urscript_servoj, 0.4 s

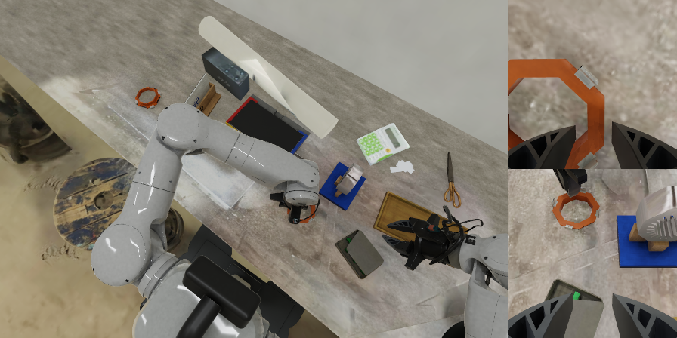R joints 21 -16 -12 -89 39 18 88, 401 -272 206, 1 58 -82, 100 -2 0, 29. L joints -11 -71 18 -100 -12 16 -73, 357 -11 38, 1 -1 -100, -48 88 -1, 36. Camera 119 -26 954, 28 20 -94, 57 -82 0
servoj([0.3682, -0.2794, -0.2116, -1.5477, 0.6885, 0.3107, 1.5362]) # right
rq_move(172) # right
servoj([-0.1838, -1.2471, 0.3130, -1.7386, -0.2025, 0.2805, -1.2705]) # left
rq_move(154) # left

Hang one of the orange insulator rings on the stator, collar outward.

rq_move(170) # right
servoj([-0.1497, -1.2547, 0.3387, -1.7335, -0.1834, 0.2869, -1.2421]) # left
rq_move(158) # left
